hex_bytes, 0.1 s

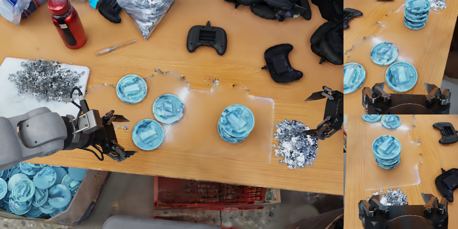R 338 1016 324, -45 88 14, 24 -3 97, 87. L -106 1081 288, 56 81 18, 30 1 -96, 87. Camera 1142, 0 95 31, 100 0 0

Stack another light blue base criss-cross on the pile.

7FD7FD8048037FF7F90007E17EF7EF7FF80982D009
